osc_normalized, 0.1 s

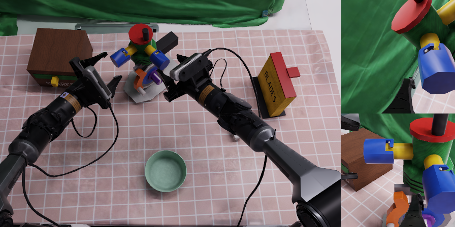R 411 -7 229, 71 63 -33, 67 -75 1, 62. L 411 150 220, 81 -54 -25, -53 -47 -71, 61. Camera 10 -3 912, 37 -1 -93, 1 -100 1

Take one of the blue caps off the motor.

[0.011, 0.011, -0.009, 0.000, 0.000, 0.000, -0.25, 0.013, -0.009, -0.004, 0.000, 0.000, 0.000, -0.25]
